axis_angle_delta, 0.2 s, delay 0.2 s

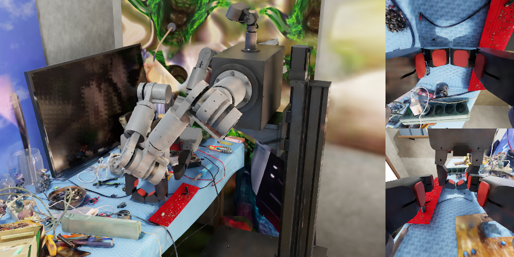R 298 135 94, -7 96 -27, 100 7 0, 106. L 318 227 -8, -1 1 -100, -100 1 1, 0. Camera -420 1593 866, 35 -87 -34, -93 -37 0

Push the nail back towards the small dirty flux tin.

right position: 0.0 0.0 0.0; rotation: 0.04 -0.51 0.86 0.1; gripper: 10.6
left position: 0.0 0.0 -0.4; rotation: -0.92 0.29 0.26 0.1
